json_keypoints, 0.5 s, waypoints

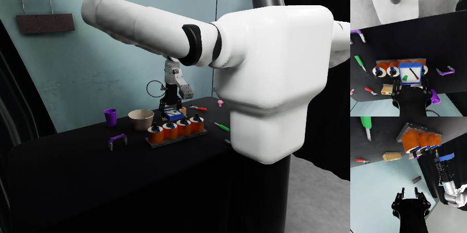R 408 -173 207, 78 61 -15, -56 78 29, 36. L 397 79 147, 13 0 -99, 4 100 0, 64. Camera -438 532 525, 80 -46 -39, -50 -87 -1
{"right": {"points": [315.4, -247.1, 224.4, 424.2, -195.2, 199.0, 392.7, -151.6, 215.0]}, "left": {"points": [381.2, 79.4, 265.5, 398.7, 121.0, 146.6, 395.0, 37.0, 146.4]}}

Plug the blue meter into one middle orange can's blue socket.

{"right": {"points": [316.1, -246.3, 223.2, 425.3, -194.7, 198.1, 393.0, -150.2, 214.3]}, "left": {"points": [380.3, 67.3, 259.5, 397.1, 87.4, 140.3, 395.0, 43.9, 140.7]}}
